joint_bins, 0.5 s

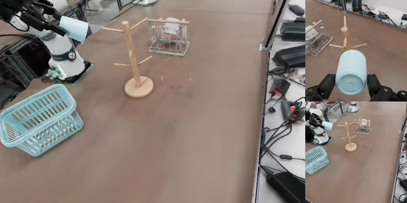R joints -14 -64 -33 -158 11 113 -70, 293 -131 382, 54 40 -74, 56 -83 -5, 58. Camera 840 -536 643, -36 56 -75, 90 41 -12

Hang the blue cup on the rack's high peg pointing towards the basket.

134 123 127 126 133 130 124 73
